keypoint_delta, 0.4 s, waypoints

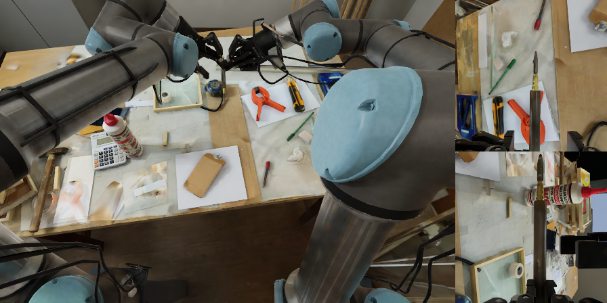R -15 538 579, -85 52 -4, -52 -85 -2, 12. L -48 516 537, 57 82 3, -82 57 -4, 55. Camera 766, -2 89 46, 100 2 0

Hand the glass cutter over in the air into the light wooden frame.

R492492501491487499504507499 L501501499500499499500499499
